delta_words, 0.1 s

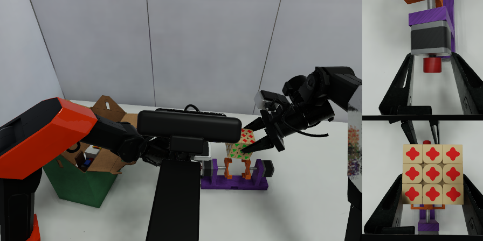R 163 416 435, -82 58 3, 3 0 100, 55. L 43 520 435, 67 70 25, -2 35 -94, 41. Camera 593, 0 63 78, 100 0 0

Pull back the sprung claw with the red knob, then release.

R right 0 tipaway 0 close 41 L left 3 down 10 near 4 tipnear 1 tipleft 1 close 41
